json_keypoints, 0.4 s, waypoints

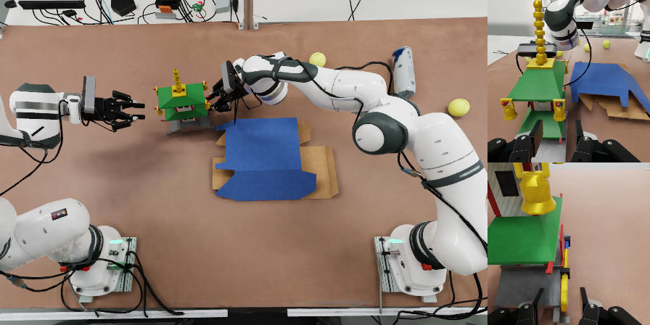R 543 169 48, -13 83 -54, 99 14 -1, 45. L 426 376 189, 13 -93 -35, -99 -14 0, 42. Camera -81 21 1039, 35 1 -94, 0 -100 -1
{"right": {"points": [557.7, 69.5, 112.8, 510.7, 164.8, 48.4, 574.8, 173.9, 47.6]}, "left": {"points": [410.4, 487.3, 230.2, 395.2, 371.5, 188.8, 456.3, 379.9, 188.7]}}

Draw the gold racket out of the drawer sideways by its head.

{"right": {"points": [557.6, 71.8, 109.4, 531.4, 170.1, 44.6, 555.7, 173.5, 44.5]}, "left": {"points": [410.5, 487.6, 230.2, 395.3, 371.8, 188.8, 456.5, 380.3, 188.7]}}
